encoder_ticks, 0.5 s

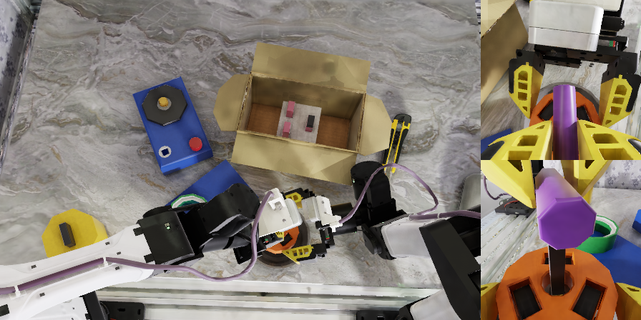R joints 22 97 19 36 -74 -40, 173 -61 81, -17 97 -18, 98 18 -1, 78. L joints -64 79 51 -17 5 6, 168 -40 150, 25 -66 -71, -94 -35 0, 15. Camera -3 -5 935, 35 3 -94, 4 -100 -2
2296,3152,2268,2461,1201,1589,78,1325,2951,2629,1854,2106,2117,15

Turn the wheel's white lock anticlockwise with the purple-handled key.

2297,3152,2266,2461,1212,1590,37,1202,2985,2658,1805,1826,1807,0
